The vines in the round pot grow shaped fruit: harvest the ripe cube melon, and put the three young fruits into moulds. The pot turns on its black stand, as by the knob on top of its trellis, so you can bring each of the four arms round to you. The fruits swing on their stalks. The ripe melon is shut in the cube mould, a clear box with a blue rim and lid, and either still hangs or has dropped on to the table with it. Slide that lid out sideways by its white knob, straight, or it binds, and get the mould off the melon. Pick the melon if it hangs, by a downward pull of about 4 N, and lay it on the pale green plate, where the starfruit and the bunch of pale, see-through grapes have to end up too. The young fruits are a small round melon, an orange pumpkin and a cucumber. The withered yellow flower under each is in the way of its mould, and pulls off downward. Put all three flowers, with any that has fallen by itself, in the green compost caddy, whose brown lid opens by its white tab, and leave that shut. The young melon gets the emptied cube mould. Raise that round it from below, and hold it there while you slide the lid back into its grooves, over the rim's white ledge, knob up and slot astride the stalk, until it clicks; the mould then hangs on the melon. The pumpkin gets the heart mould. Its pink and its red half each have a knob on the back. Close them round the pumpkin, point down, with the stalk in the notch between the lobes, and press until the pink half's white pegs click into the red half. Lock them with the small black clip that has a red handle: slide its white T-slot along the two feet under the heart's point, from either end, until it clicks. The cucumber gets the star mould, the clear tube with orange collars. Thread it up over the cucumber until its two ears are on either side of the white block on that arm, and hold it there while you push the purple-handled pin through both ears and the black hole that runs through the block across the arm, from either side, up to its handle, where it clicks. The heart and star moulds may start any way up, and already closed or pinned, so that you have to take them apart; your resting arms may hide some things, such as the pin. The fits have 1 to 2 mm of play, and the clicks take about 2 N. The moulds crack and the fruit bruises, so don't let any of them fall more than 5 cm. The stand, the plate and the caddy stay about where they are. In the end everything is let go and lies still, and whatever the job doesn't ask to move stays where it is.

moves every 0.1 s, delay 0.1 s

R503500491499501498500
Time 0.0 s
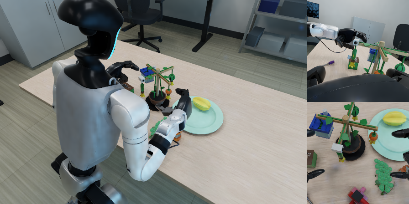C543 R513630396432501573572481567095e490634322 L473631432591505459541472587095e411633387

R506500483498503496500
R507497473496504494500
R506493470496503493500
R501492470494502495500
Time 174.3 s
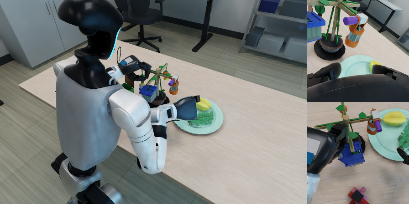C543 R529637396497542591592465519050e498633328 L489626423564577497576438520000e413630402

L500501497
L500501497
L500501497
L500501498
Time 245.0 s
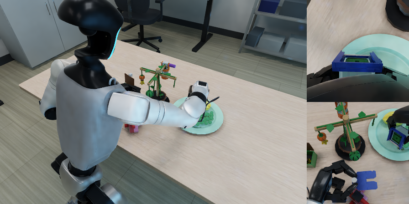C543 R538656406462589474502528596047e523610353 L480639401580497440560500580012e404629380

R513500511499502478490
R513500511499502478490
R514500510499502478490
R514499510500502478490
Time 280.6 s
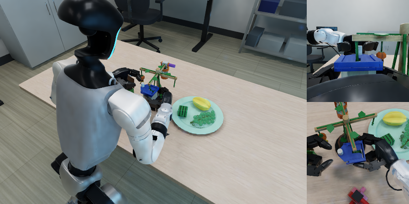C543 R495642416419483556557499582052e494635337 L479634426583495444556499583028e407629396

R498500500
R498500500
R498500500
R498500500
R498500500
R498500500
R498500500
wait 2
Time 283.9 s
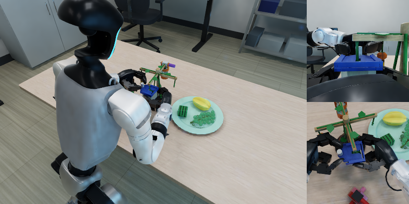C543 R494642416419482555556500583051e494635337 L485635422581499442558496581026e411631397

L501500500501500500480
L501500499500501500492
L501500499500501500492
L501500500500500500492
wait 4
R500500501 L502500498
R499500501 L504500497
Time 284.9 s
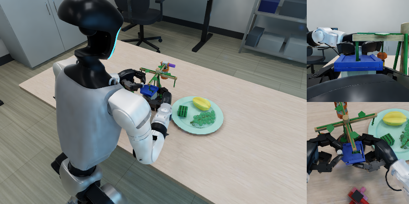C543 R494642416419482555556500583051e494635337 L485634422582500442558496581012e411631397

R498500502 L505500496
R497500502 L505500495
R497500501 L504501495
R496500501 L503501496
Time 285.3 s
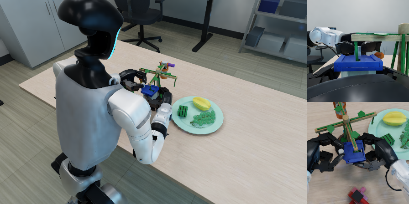C543 R495642416420482557558499581051e494635337 L487634421582500443557495582012e412631397

R495500501 L502501496
R495500501 L501501497
R495500501 L501500497
R495500501 L501501497
R495500501 L501501497
R495500501 L501501497
R495500500 L501501497
R495500500 L501501496
R496500500 L501500497
R497499499 L500500498
R497499499 L499500498
R497499500 L498500499
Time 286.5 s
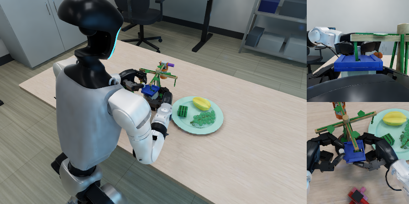C543 R495642417420482557558499581051e494635337 L487634421583500444556495582012e412631397

R497500500 L499500499
R498500500
R498500500
R498500500
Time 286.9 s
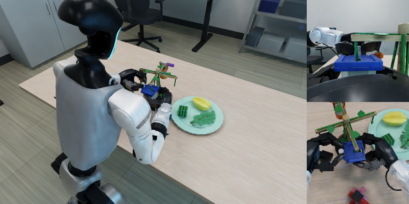C543 R495642416420482557558499582051e494635337 L487634422582500443557495582012e412631397

R498500500
R498500500
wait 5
L500500499500501500526
L500500499500501500526
L500500499500500500521
R504499500 L499500502501498500514
R505500500 L499500502501499500510
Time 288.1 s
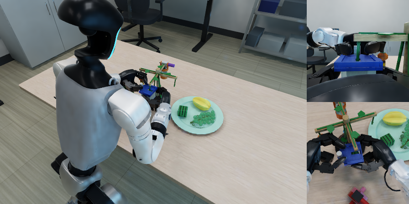C543 R493642416418481554555500584051e494635337 L487634420581500441559496581023e412631397

R504499500 L499500502501499500508
R504499500 L500500502501499500506
R504500500 L500500503501499500505
R504499500 L500500503501499500505
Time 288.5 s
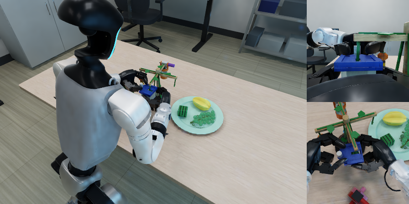C543 R493642416418481554555500583051e494635337 L487634420581500441559496581027e412631397

R504499500 L500500503501498500505
R504499500 L500500503501498500505
R504499500 L500500503501498500505
R504499500 L500500502
R503499500 L500500502
L500500502
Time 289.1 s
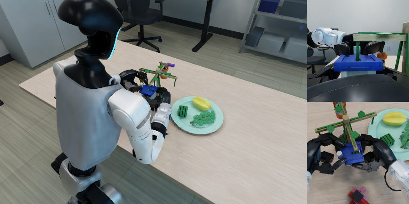C543 R493642416418481555556500583051e494635337 L487634420581499441559496581028e412631397

L499500503
L499499503
L499499502
L499499502
L499500502
L500500503
L500500503
L500500502
L500500502
L500499502
L500499502
L500500502
L500499502
L500499502
L500499502
L500499502
L500499502
L500499502
L500499502
hold
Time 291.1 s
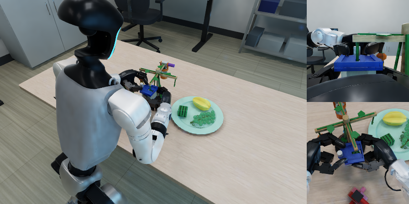C543 R494641416419481555556500583051e494635337 L487634421581500442558496581028e412631397

R502500499499500500490 L495499505
R504501498498500501490 L489498509
R505501497 L486498511
R504500498497500502490 L487498510
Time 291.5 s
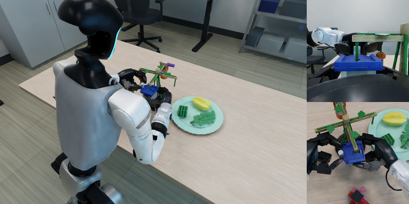C543 R495642416419482556557500582051e494635337 L485634422581500442558495581028e411631397

R503499498 L490499509
L493499506
R501500499 L494500506
L493500506
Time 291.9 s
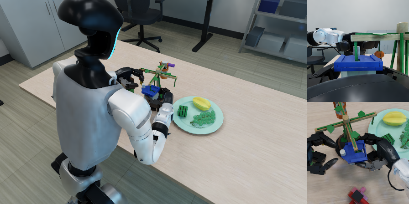C543 R496642415419483556557502582051e495635336 L482633424581500442558495581028e409630397

R500501500 L492500507
L491500508
L493500507
L495500505
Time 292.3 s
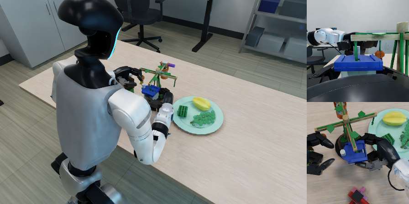C543 R496642415419483556557502582051e495635336 L480633425581500441559495581028e408629398

L497500503
L497501503
L498501502
L498501502
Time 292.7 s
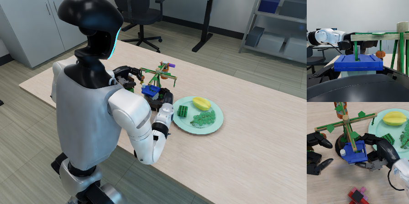C543 R496642415419482556557503582051e495635336 L479633426581499442558495581028e407629398

L498501502
L498501502
L498501502
L498501502
L499501502
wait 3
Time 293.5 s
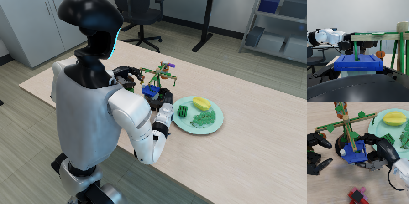C543 R496642415419482556556503582051e495635336 L479633426581500442558495581028e407629398

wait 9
R499500501
R497500501
R498501501500500500525
R498501501499500500525
R498501500499499500521
R498500500500499500513
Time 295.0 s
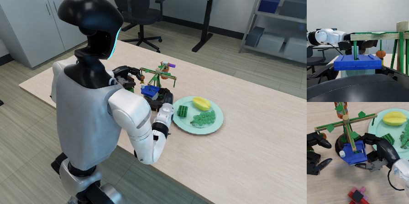C543 R496642415419482556557504582059e495635336 L479633427582500442558495582028e407629398

R497499500501499499509
R498499501501500499507
R498499501500500499505
R498500500500499500505
